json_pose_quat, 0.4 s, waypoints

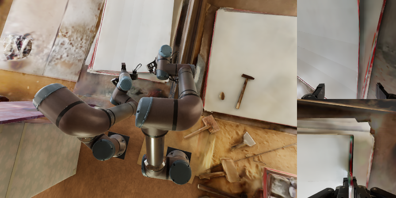R 623 70 96, -4 25 -97, -99 -11 1, 9. L 542 307 156, 48 43 -76, -82 -9 -57, 88. Camera 213 -87 1136, 16 15 -98, 23 -97 -11
{"right": {"position": [0.623, 0.070, 0.096], "rotation": [0.083, -0.738, 0.662, 0.099], "gripper": 0.009}, "left": {"position": [0.542, 0.307, 0.156], "rotation": [0.341, -0.736, 0.582, -0.059], "gripper": 0.088}}

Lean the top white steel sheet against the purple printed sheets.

{"right": {"position": [0.622, 0.070, 0.204], "rotation": [0.084, -0.738, 0.662, 0.098], "gripper": 0.000}, "left": {"position": [0.542, 0.307, 0.155]}}
